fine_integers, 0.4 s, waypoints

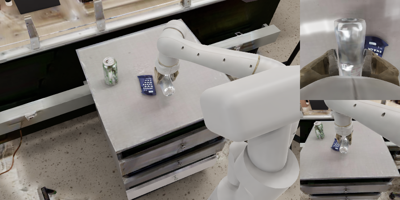R 537 21 71, 14 -1 -99, 10 100 0, 51. Camera -100 328 912, 55 -20 -81, -36 -93 0
53699,2112,7082,1502,29962,-65,5094

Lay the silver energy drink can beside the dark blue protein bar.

56239,-778,4882,1639,29987,-110,1052
